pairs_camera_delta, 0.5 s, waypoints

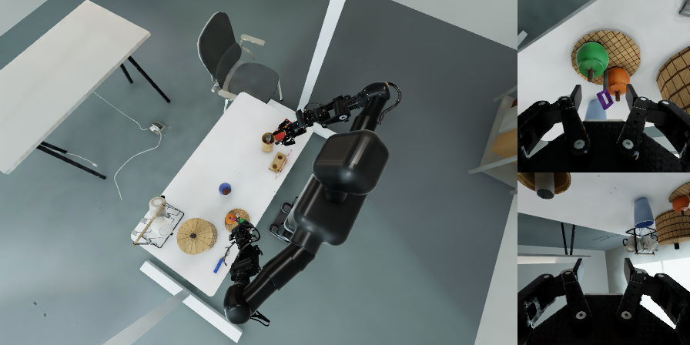R 90 -182 1121, -84 34 43, 17 91 -38, 57. L -102 300 1139, -22 -13 97, -87 47 -13, 62. Camera 1297, 0 -30 -95

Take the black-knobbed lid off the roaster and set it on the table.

R: position x=+0 y=+0 z=+0 grip=+1 | L: position x=-153 y=+21 z=-98 rotation rx=+8.4 ry=-10.0 rz=-7.7 grip=-7
